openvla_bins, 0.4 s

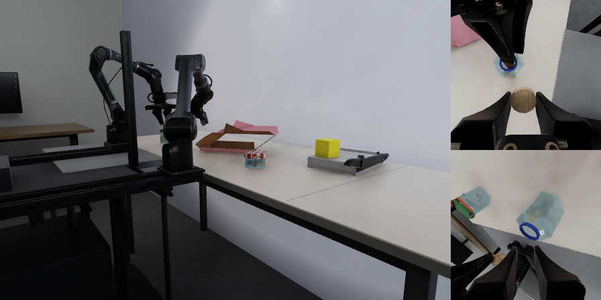R -221 -104 1461, -60 64 47, 19 69 -70, 23. L -290 -139 1493, 25 97 -7, -71 13 -69, 33. Camera 271, -1 -98 -18

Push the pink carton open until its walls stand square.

136 112 121 128 128 128 60 128 128 128 128 128 128 0
